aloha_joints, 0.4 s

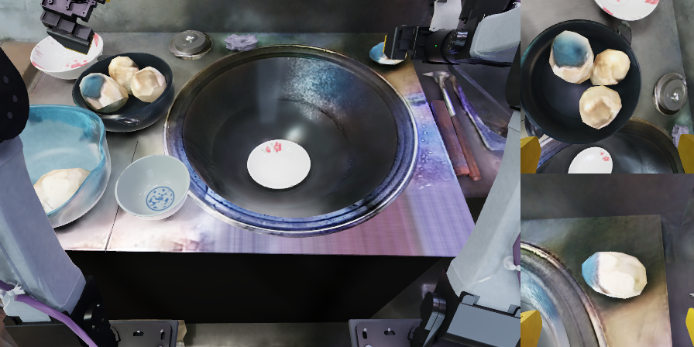R joints -16 125 85 5 -22 -6, 576 -326 98, 82 16 -54, 10 -98 -14, 93. L joints 2 112 113 -65 -12 -72, 468 279 231, 43 22 -88, 89 -27 37, 85. Camera -64 0 544, 57 1 -82, 0 -100 -1
[0.030, 1.959, 1.977, -1.126, -0.205, -1.265, 0.91, -0.275, 2.190, 1.475, 0.086, -0.389, -0.102, 1.00]

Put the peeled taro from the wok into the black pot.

[0.030, 1.958, 1.977, -1.130, -0.205, -1.265, 0.92, -0.258, 2.269, 1.543, 0.081, -0.386, -0.101, 1.00]
